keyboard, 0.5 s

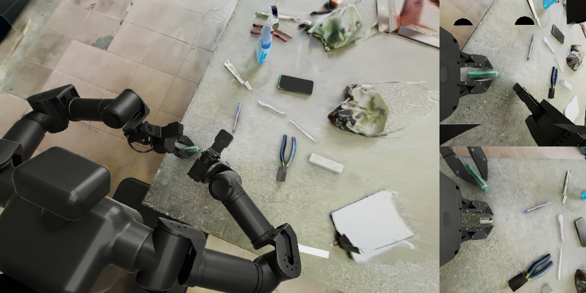R -1 1029 218, 18 95 26, 81 1 -59, 31. L -125 1032 271, 53 85 3, 4 0 -100, 31. Camera 1051, 0 96 26, 100 0 0

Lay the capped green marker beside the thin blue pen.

R> f3 s2 z2 L> f1
